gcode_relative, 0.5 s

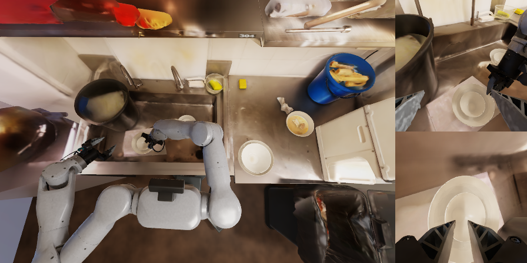R 306 250 134, -15 57 -81, 25 81 53, 14. L 254 393 332, 74 -33 -58, -41 -91 0, 83. Camera 89 -96 1140, 30 2 -95, 6 -100 0

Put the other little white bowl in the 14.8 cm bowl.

T1 G91 G1 X-0.2 Y0.7 Z-26.0 A0.0 B0.1 C0.0 S14.1
